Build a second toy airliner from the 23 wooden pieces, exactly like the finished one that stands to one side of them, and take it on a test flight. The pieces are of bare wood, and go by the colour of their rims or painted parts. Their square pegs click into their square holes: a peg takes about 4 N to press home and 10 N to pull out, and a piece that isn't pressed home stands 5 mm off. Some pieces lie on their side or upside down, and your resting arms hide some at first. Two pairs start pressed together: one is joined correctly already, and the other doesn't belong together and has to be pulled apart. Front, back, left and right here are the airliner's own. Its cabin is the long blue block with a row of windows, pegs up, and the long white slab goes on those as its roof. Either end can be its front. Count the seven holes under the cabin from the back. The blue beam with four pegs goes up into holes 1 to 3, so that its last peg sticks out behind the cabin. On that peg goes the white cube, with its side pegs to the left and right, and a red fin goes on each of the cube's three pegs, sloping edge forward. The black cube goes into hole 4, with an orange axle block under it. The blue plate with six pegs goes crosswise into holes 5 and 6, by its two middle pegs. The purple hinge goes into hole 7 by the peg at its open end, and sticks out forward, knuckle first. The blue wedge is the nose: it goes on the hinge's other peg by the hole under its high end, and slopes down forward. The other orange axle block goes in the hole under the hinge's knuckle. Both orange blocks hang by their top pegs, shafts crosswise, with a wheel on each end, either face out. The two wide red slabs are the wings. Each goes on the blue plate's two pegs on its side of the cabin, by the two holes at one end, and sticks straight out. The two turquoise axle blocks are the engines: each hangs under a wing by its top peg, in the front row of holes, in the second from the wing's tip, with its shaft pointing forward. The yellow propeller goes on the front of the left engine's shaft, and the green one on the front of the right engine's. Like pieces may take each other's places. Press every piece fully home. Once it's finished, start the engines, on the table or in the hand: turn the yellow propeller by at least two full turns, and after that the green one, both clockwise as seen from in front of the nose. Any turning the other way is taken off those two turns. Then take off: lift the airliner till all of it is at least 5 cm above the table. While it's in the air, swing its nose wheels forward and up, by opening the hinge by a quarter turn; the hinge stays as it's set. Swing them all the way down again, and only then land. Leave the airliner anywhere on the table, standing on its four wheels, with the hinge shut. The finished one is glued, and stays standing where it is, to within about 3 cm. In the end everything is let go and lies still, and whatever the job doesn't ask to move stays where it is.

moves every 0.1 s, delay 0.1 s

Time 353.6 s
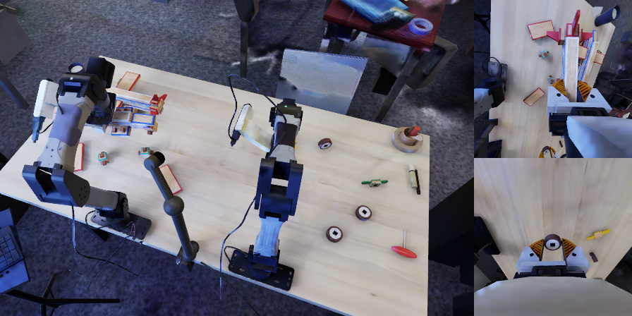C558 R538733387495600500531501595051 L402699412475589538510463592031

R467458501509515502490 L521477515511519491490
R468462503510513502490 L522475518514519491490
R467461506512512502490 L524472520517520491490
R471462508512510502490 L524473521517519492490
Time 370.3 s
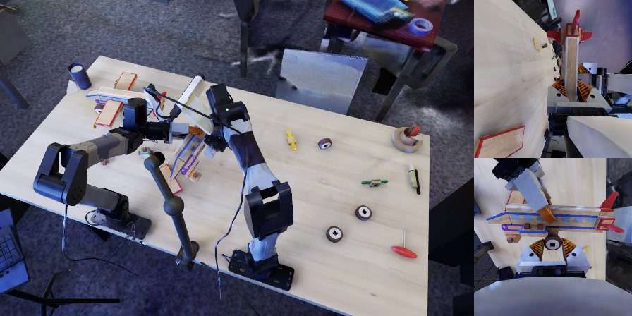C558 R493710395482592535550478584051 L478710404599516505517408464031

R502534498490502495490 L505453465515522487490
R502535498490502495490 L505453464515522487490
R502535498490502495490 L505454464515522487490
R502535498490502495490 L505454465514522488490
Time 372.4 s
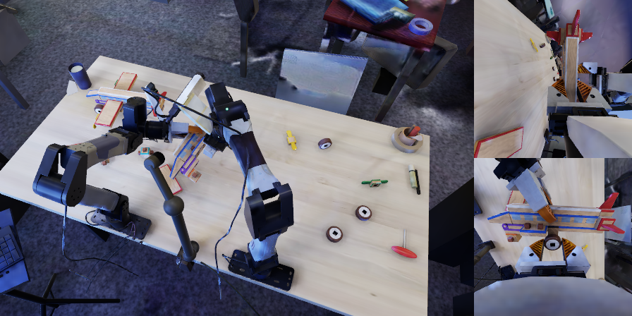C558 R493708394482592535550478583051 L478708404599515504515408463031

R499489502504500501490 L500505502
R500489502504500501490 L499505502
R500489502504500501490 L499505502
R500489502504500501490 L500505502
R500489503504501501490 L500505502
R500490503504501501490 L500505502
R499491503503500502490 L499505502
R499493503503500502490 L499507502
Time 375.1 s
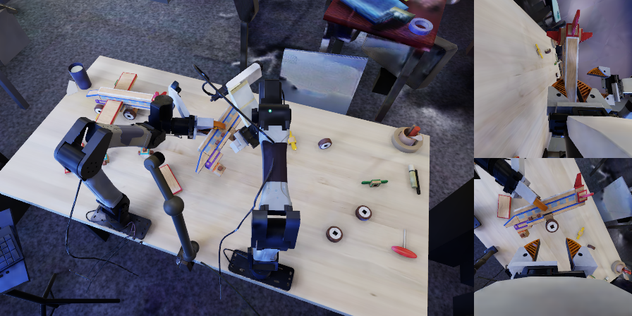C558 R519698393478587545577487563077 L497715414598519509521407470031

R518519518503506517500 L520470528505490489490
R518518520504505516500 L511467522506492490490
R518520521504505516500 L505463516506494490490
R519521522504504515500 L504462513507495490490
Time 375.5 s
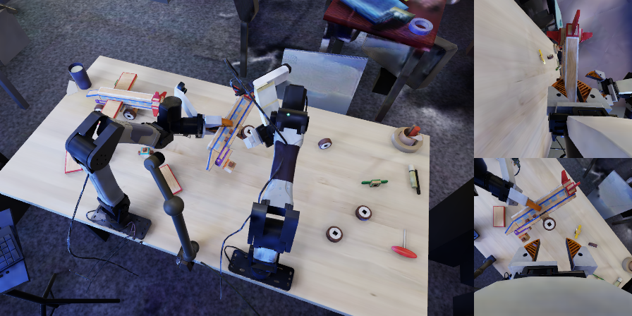C558 R529701397474581552585493553077 L502718419597519515522406473031

R520525522504504515500 L504463511507496490490
R521527522504503515500 L504464511507497491490
R522529521504503514500 L504466509507498492490
R523528522505503514500 L503472506507498493490
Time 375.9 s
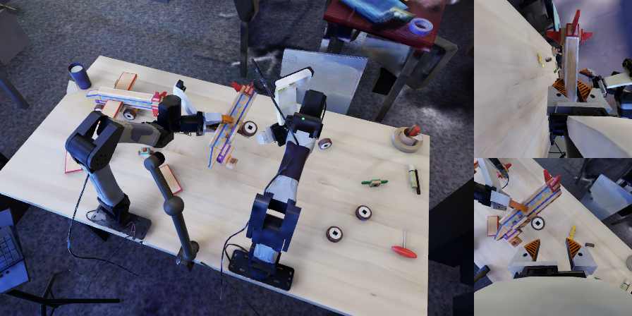C558 R539703402472575560589497545077 L502714421597516517520406473031

R523528521506503513500 L501481502505499495490
R524528520506503513500 L499489500504499497490
R524528518506502513500 L499494498
R525529518507502513500 L499497498
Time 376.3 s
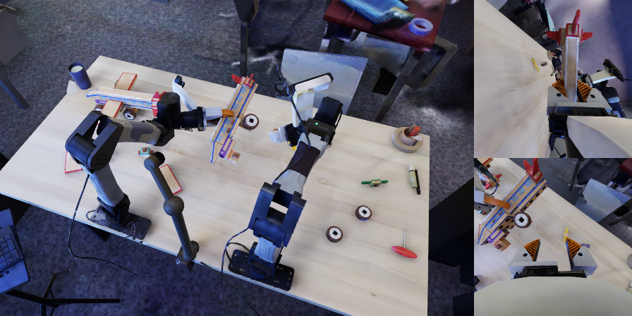C558 R550708408472568568592499539077 L503709422598510519516406469031

R524530516507502513500 L499499498
R524531514507502512500 L499502498
R524531513508502512500 L499504499
R525531513508502511500 L499505499
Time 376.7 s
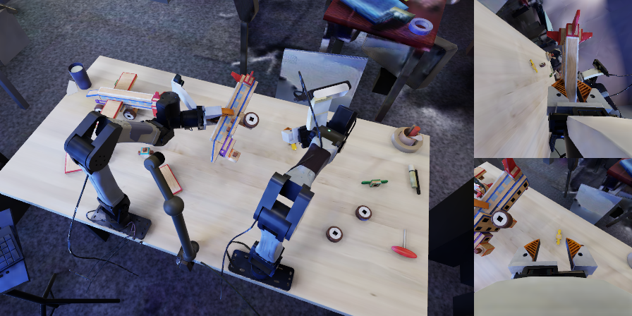C558 R561712412473561575594500533077 L503707422598508520514407467031

R525532511508501511500 L499505499
R525533510508501511500 L499505499
R524534508509501510500 L499505499
R524536506509500510500 L499504499
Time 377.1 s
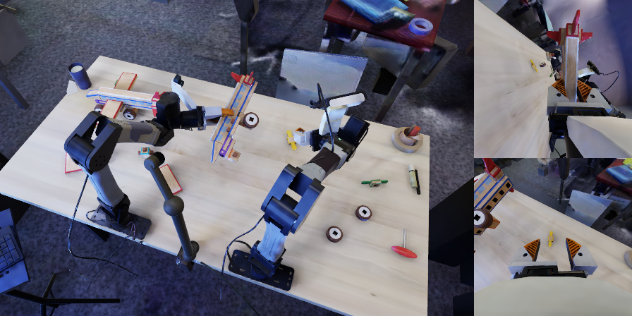C558 R572718415476553581596501528077 L503707422598509520515407468031

R523536505509500509500 L499502499
R523537505510500509500
R520538503510499508500
R519539501510499508500
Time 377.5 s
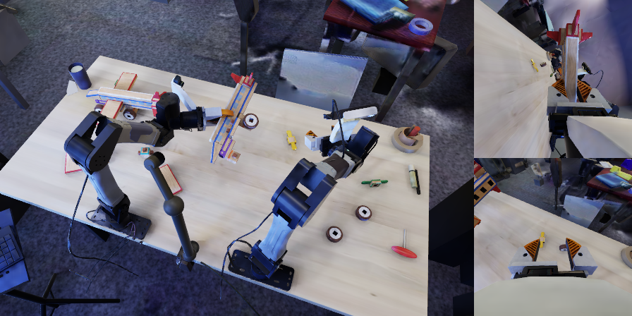C558 R582725417478544587597501524077 L503708422598509520515407468031

R518541500510499507500
R516542499510498507500
R513544498511498506500
R510546497511497506500
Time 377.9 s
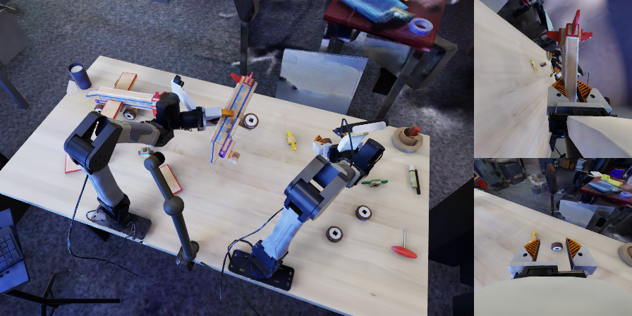C558 R591733418480535591598500521077 L503708422598509520515407467031

R502536496508497506500
R498533497507497505500
R495530498507496504500
R494534498507496504500
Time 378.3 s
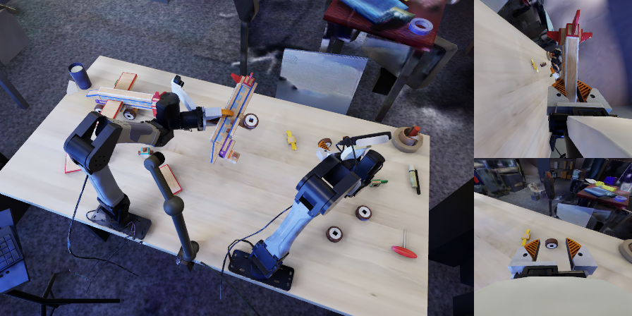C558 R596741419481527594598498520077 L503708422598509520515407468031

R492536495503496506500
R490533495501497507500
R489528496501497506500
R488529497501497506500
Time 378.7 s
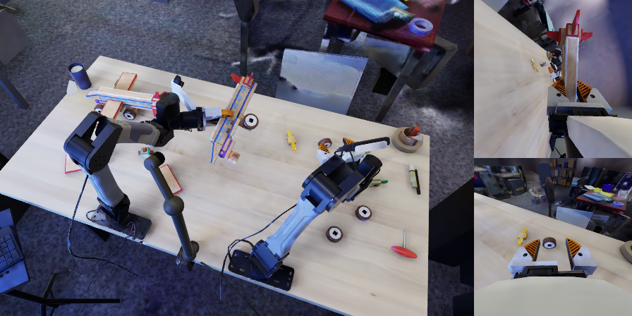C558 R597745420481522596598496521077 L503708422598509520515407468031

R486533497500497507500
R485533497499497508500
R485531497499497507500
R485531497499497507500
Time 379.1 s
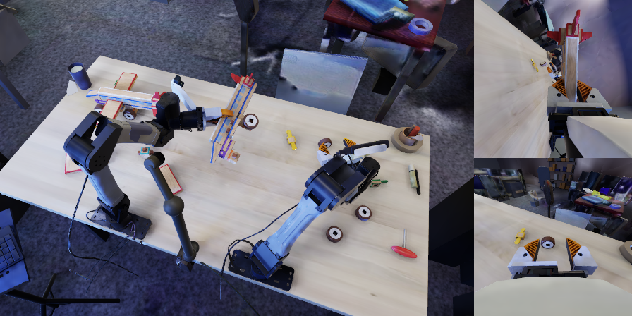C558 R598747421481519596598495520077 L503708422598509520515407468031

R485530497498496507500
R485529496497496507500
R484526496497496507500
R485524496497496506500
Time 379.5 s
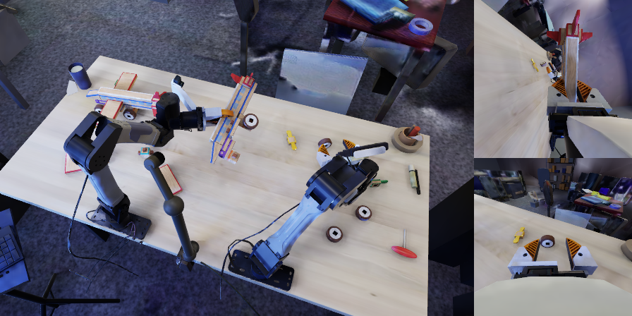C558 R598749421482518597598495520077 L503708422598509520515407468031

R485523496497496506500
R485524496497496507500
R486522497497497506500
R489516497498498505500
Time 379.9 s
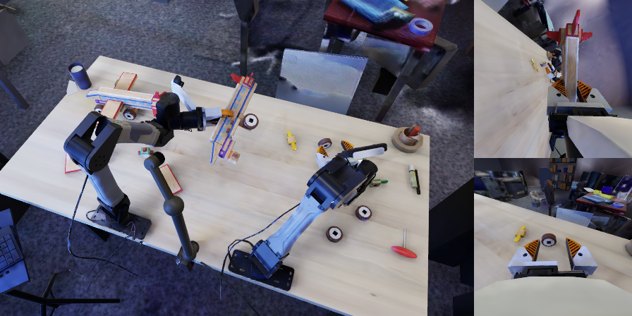C558 R597752421480519596598497521077 L503708422598509520515407468031

R493507497499499503500
R497501498
hold
hold
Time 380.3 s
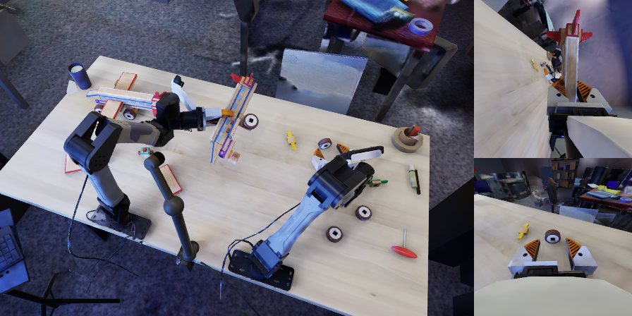C558 R594755420477519595597501523077 L503708422598509520515407468031

hold
hold
R500500506
R499500512
R499500516
